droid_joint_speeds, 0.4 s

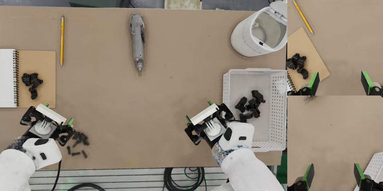R joints 18 -16 4 -158 2 173 -17, 474 -228 108, 48 18 -86, 59 -79 17, 83. L joints -20 -15 -1 -158 -1 171 15, 468 233 87, 44 -17 -88, -54 -84 -11, 83. Camera 557 -4 803, -5 -6 -100, 0 -100 6

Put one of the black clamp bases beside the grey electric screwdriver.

[0.05, -0.12, -0.17, 0.03, 0.04, -0.28, -0.21, 0.52, 0.01, 0.00, 0.05, 0.09, -0.07, -0.19, -0.06, 0.53]
